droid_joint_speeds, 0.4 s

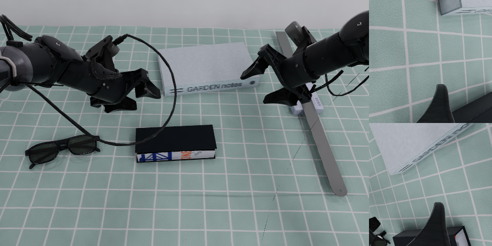R joints 5 118 -91 46 50 3, 480 -132 106, 34 55 -77, -28 -72 -64, 70. L joints -12 115 -80 -56 42 26, 458 112 85, 35 -60 -72, -7 -78 62, 62. Camera 12 34 552, 63 -2 -78, 0 -100 2

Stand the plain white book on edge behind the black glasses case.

[-0.14, 0.68, -0.95, 0.21, -0.01, -0.75, 0.00, -0.11, 0.56, -0.92, 0.20, -0.15, -1.16, 0.00]
